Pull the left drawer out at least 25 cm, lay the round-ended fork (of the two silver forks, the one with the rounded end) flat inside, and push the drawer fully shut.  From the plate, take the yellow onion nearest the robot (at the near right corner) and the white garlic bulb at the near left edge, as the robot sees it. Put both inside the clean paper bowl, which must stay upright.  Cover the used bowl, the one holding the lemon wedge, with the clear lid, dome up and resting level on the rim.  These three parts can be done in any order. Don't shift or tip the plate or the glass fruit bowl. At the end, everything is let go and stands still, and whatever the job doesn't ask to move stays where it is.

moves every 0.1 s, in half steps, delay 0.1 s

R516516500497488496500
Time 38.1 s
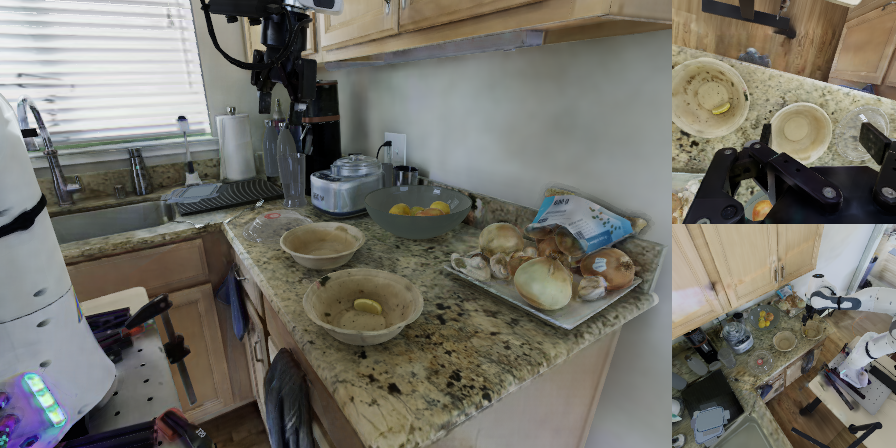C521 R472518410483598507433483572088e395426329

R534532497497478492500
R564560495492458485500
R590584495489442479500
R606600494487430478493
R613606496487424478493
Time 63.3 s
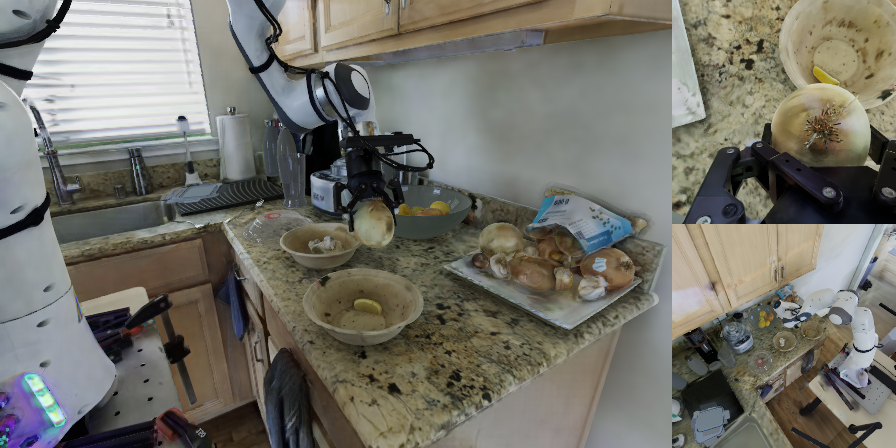C521 R507575422509587451402498478086e439447379

R369488598498524502490
R377500599500522500490
R413530580504520497490
R442560561506516497490
R472578541508514497490
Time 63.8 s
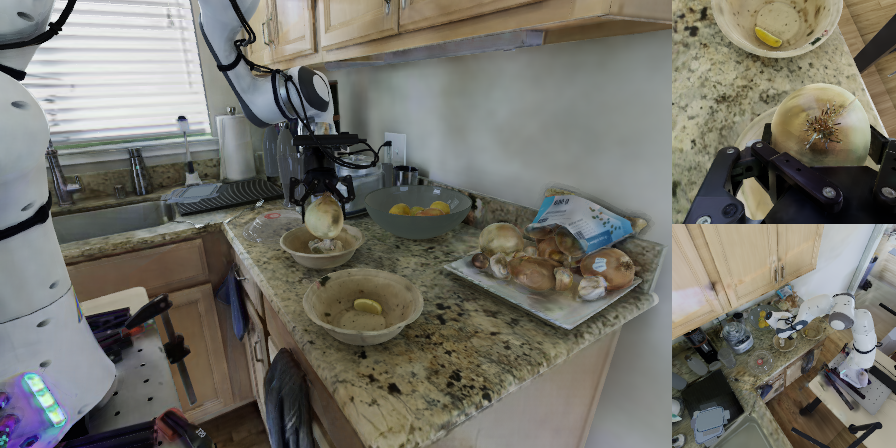C521 R486579434506587450401498485086e434448384

R491588532510512497490
R500578528510510497490
R506564529509508495490
R510550529509508495490
R514544528509508493490
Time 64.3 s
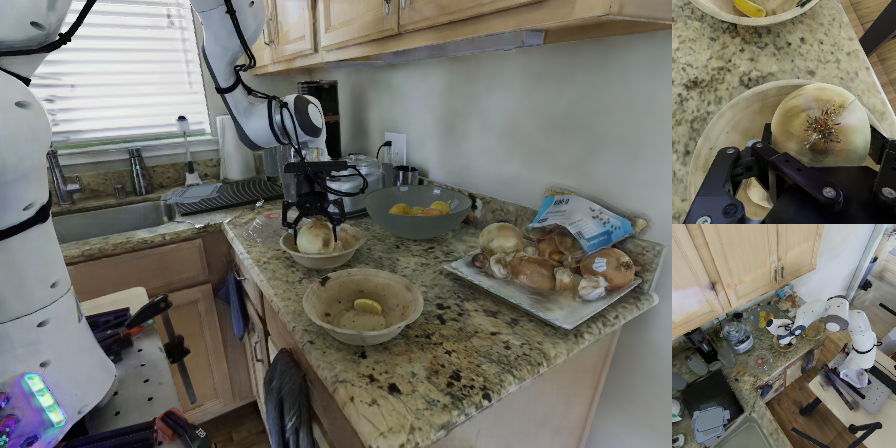C521 R483592435506588453401499487086e436452388

R516528526507506493490
R517518522505506495490
R515510520505506495490
R515508520503506495490
R515508518503506495490
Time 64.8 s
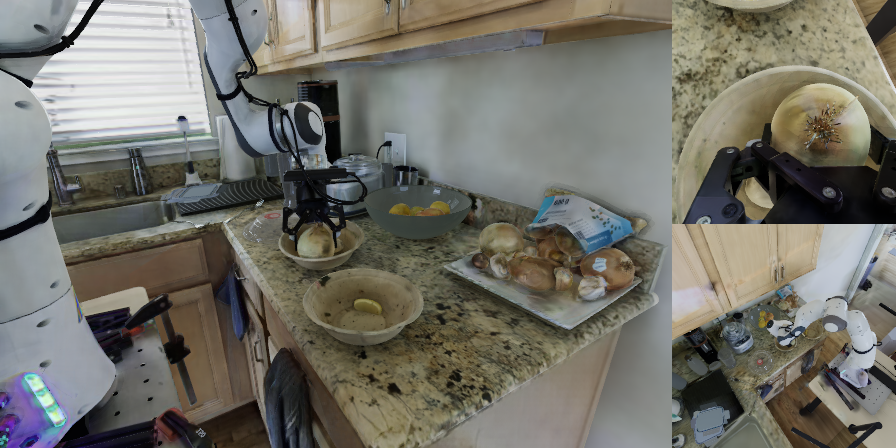C521 R484594436506589454401500487086e436454389

R515508518503506495490
R514508516503504495490
R512506514
R510504513
R507502509
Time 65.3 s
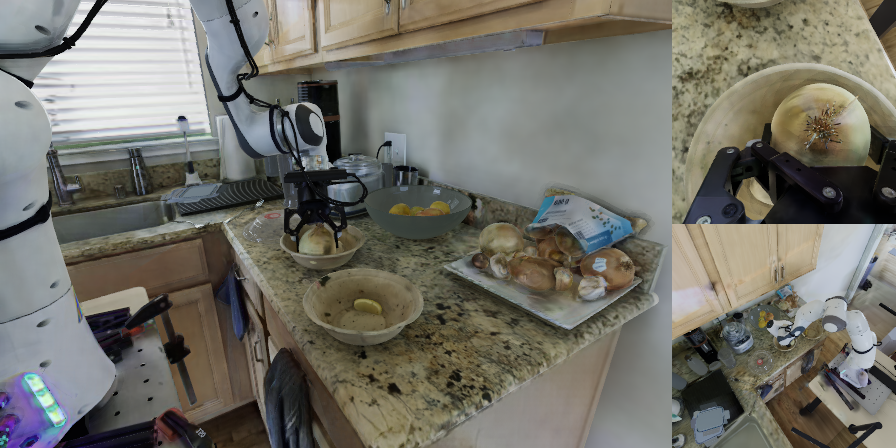C521 R485595437506589455401502490086e437454389

R507500507
R505500505
hold
hold
hold
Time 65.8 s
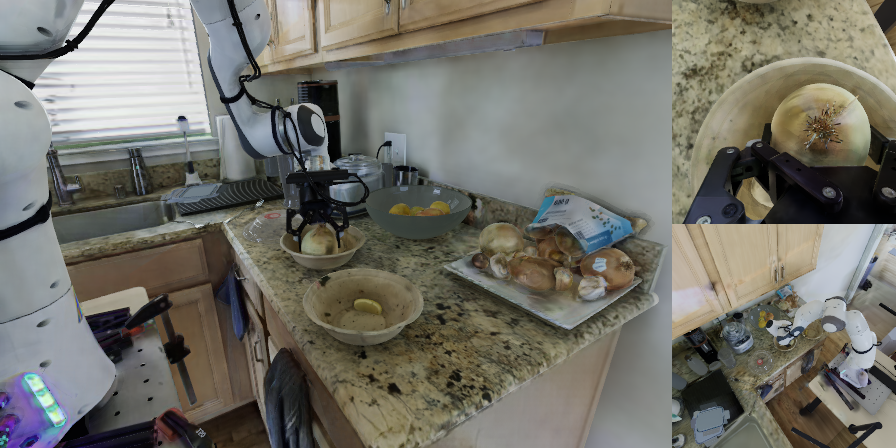C521 R486595438507589456401503490086e437455390

R498496498
R498496498
R498496498
R498496498
R498496498
R498496498
R498496498
R498496498
R498496498
R498496498
R498496498498500502514
R498496498
R498496498
R498498498
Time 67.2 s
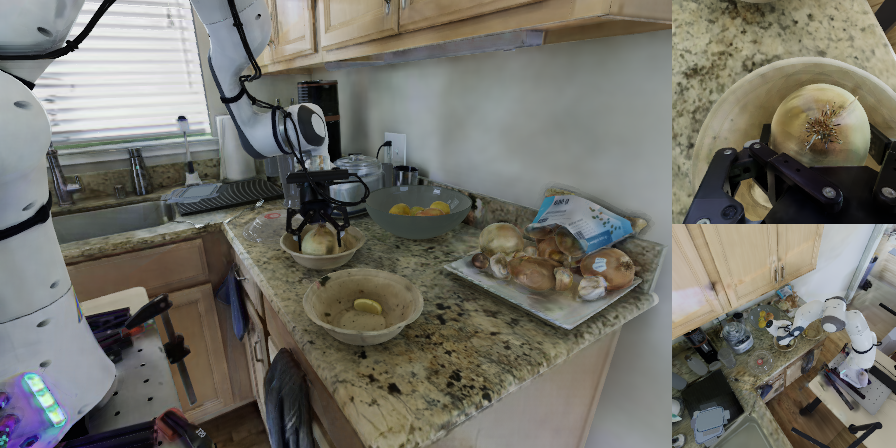C521 R486595438507589456401503490088e437455390

R497500496
R497504496
R497504496
R498504498
R498504498
